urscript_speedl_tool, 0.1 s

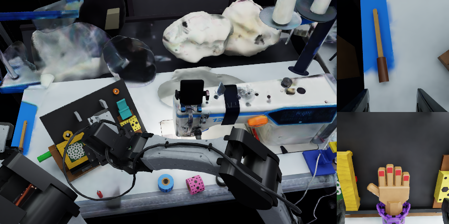R -181 706 403, -41 66 63, 83 0 55, 96. L -459 718 365, -9 76 64, 99 11 1, 45. Camera 820, 0 81 58, 100 0 0

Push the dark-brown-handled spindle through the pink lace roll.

speedl(in_tool([0.000, 0.000, 0.000, 0.00, 0.00, 0.00]), a=5) # right
rq_move(4) # right
speedl(in_tool([-0.073, -0.010, 0.041, 0.00, 0.01, -0.28]), a=5) # left
rq_move(140) # left
